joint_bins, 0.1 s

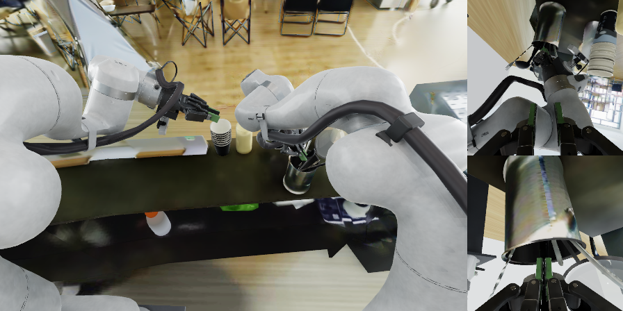R joints 12 32 11 -93 -30 87 -18, 533 -220 178, -34 -59 -73, 81 -58 10, 6. L joints 2 4 -3 -118 -65 104 -75, 545 85 359, -2 -88 -47, 96 11 -25, 26. Camera -5 -6 868, 61 4 -79, 4 -100 -2

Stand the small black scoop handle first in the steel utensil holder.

128 128 128 128 128 128 128 0 128 128 128 128 128 128 128 71
